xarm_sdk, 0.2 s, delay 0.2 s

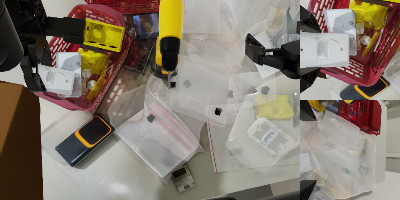R 475 -233 206, 80 11 -59, 14 -99 0, 108. L 468 293 97, -21 6 -98, -96 15 22, 70. Camera 147 73 846, 30 -4 -95, -12 -99 0
right.set_servo_cartesian([475.2, -232.5, 205.7, 179.7, -53.8, 8.5])
right.set_gripper_position(850)
left.set_servo_cartesian([467.5, 292.6, 97.5, 167.3, 1.3, -99.4])
left.set_gripper_position(553)

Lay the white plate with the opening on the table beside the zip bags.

left.set_servo_cartesian([455.8, 283.5, 141.7, 167.6, 1.4, -99.3])
left.set_gripper_position(408)
